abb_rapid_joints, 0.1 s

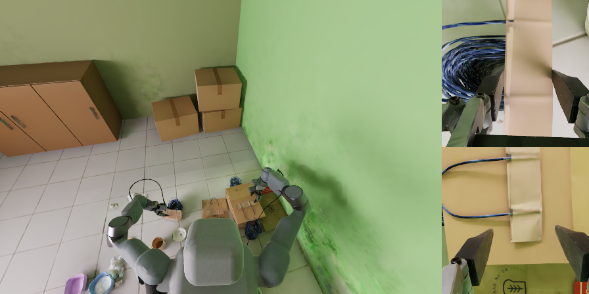R joints 26 51 -101 56 36 10 -63, 516 -317 245, -16 21 -97, 97 23 -11, 63. L joints 6 -39 69 -44 -25 -33 50, 471 368 127, 6 -52 -85, -99 11 -13, 47. Camera -73 -1 1545, 66 -4 -75, -4 -100 3
T_ROB_R: MoveAbsJ [26.1,51.4,-100.6,56.2,36.1,9.8,-63.1], vmax, fine, tool0;
T_ROB_R: g_MoveTo 63.3;
T_ROB_L: MoveAbsJ [6.2,-39.3,69.0,-43.6,-24.7,-33.1,50.0], vmax, fine, tool0;
T_ROB_L: g_MoveTo 46.7;

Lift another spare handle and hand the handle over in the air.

T_ROB_R: MoveAbsJ [25.8,51.3,-100.0,56.2,36.0,9.8,-63.3], vmax, fine, tool0;
T_ROB_R: g_MoveTo 63.9;
T_ROB_L: MoveAbsJ [6.2,-39.5,68.9,-43.2,-24.9,-33.3,50.2], vmax, fine, tool0;
T_ROB_L: g_MoveTo 39.6;
